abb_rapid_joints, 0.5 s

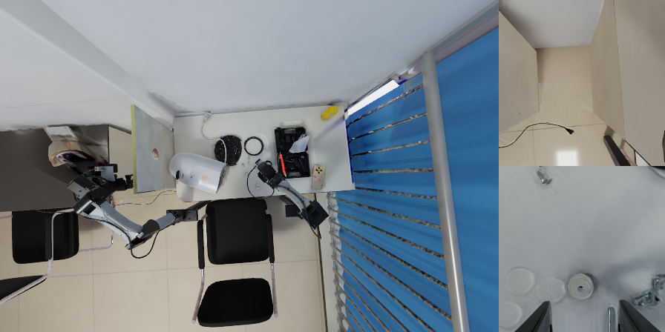R joints 42 98 59 -30 0 0, 276 -152 56, 26 24 -93, 66 -75 -1, 39. L joints 41 90 110 -88 19 37, 274 566 319, 48 -1 -88, 0 -100 1, 98. Camera 249 -73 1207, 5 1 -100, -4 -100 -1
T_ROB_R: MoveAbsJ [41.7,98.2,59.1,-30.2,-0.2,0.2], vmax, fine, tool0;
T_ROB_R: g_MoveTo 38.6;
T_ROB_L: MoveAbsJ [41.2,89.7,110.4,-88.4,18.8,37.3], vmax, fine, tool0;
T_ROB_L: g_MoveTo 98.2;

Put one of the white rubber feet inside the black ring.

T_ROB_R: MoveAbsJ [42.2,98.8,58.9,-29.5,-0.1,0.5], vmax, fine, tool0;
T_ROB_R: g_MoveTo 38.0;
